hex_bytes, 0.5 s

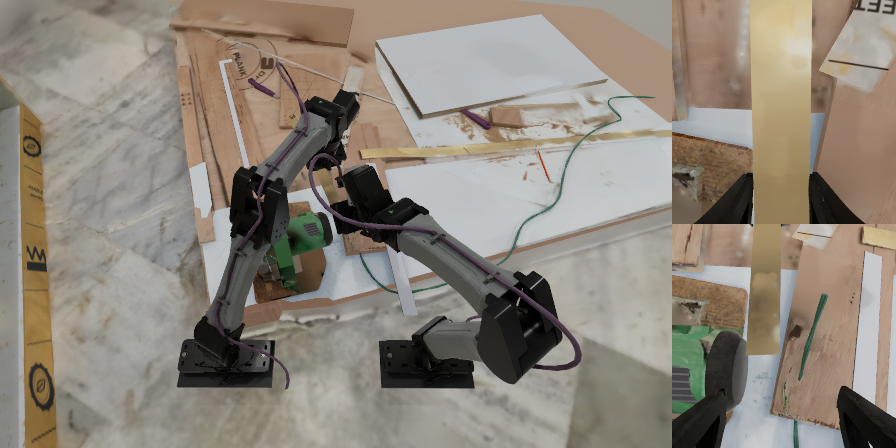R 49 720 450, -22 77 60, 94 0 35, 63. L -29 771 619, -14 95 28, 94 4 34, 30. Camera 903, 2 87 49, 100 -2 0

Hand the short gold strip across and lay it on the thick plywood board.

7EB76981A8287ED7C44BC7FC7FF7FA8007E580CBDB
